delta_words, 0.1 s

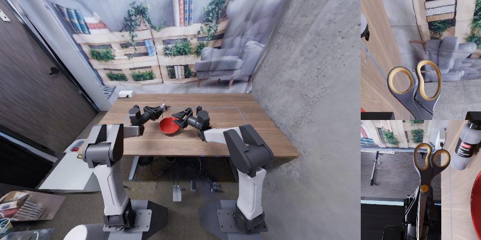R -49 463 447, -81 3 59, 6 100 5, 55. L -135 474 537, 56 4 83, 8 -100 0, 20. Camera 642, -1 73 68, 100 2 0

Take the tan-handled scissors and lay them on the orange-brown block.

R left 12 down 8 away 3 tipnear 3 ccw 1 tipleft 4 L right 19 up 9 near 11 tipnear 1 cw 2 tipright 4 close 20
